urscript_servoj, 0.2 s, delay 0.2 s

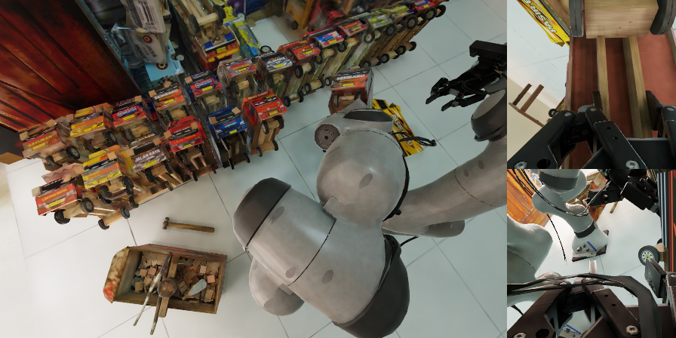R joints -16 18 -33 -93 34 40 55, 343 -363 413, -37 87 -33, 86 18 -49, 50. L joints -68 -22 22 -148 -121 177 94, 392 -139 298, 46 -68 -57, 43 73 -52, 43. Camera 47 344 931, 28 -11 -95, -16 -99 7
servoj([-0.2862, 0.3163, -0.5781, -1.6234, 0.5891, 0.7004, 0.9677]) # right
rq_move(111) # right
servoj([-1.1912, -0.3829, 0.3862, -2.5821, -2.1070, 3.0926, 1.6375]) # left
rq_move(129) # left

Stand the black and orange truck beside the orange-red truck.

servoj([-0.2850, 0.3163, -0.5793, -1.6244, 0.5890, 0.7013, 0.9677]) # right
servoj([-1.5780, -0.2414, 0.6521, -2.4415, -2.0841, 3.4658, 1.4503]) # left
rq_move(243) # left
